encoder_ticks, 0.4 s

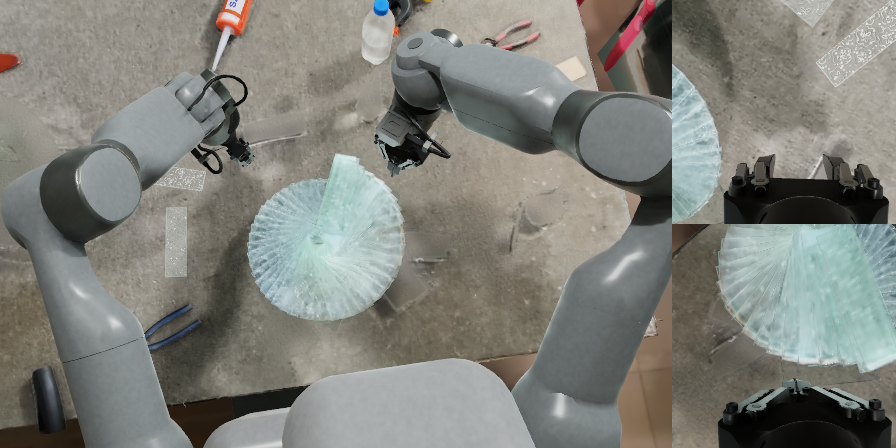R joints 59 65 -121 88 39 16 -56, 457 -155 193, -17 8 -98, 65 76 -5, 0. L joints 138 82 -51 -67 73 -28 -26, 576 124 88, 3 -11 -99, 83 56 -4, 54. Camera 114 -1 1313, 23 -3 -97, -14 -99 0
2718,2790,673,3049,2488,2235,1412,0,3614,2978,1467,1287,2880,1727,1750,54

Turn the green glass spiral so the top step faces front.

2790,2718,624,3187,2471,2146,1455,0,3626,2973,1425,1286,2946,1735,1750,54
